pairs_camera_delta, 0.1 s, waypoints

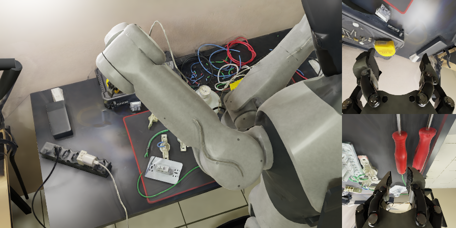R 160 134 1210, -17 60 78, 30 78 -54, 31. L -174 -95 1220, -20 42 89, -61 66 -45, 84. Camera 1119, 0 -57 -82

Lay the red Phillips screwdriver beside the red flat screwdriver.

R: position x=+5 y=-60 z=-31 rotation rx=+0.2 ry=+0.4 rz=+0.3 grip=+34 | L: position x=+0 y=+0 z=+0 rotation rx=+0.0 ry=+0.1 rz=+0.2 grip=+1
